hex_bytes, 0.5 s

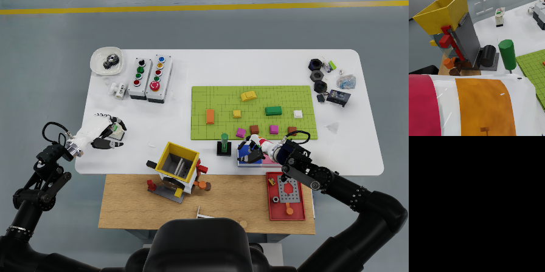R 102 1036 398, -91 40 -2, 10 29 95, 39, tips -71 108 182, -80 175 201, -69 120 145, -87 120 134, -108 124 127. L -285 980 438, 83 56 -8, 14 -6 99, 44, tips -1 135 172, 3 202 183, 17 144 132, 32 153 122, 53 161 116. Camera 1207, -1 91 41, 100 2 0

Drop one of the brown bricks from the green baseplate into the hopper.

671A5B5C173D53671775D7FE7F38018008188008008008008008008008008008008057FE7FF80080080078C800800800800800800800800800800800800800800800
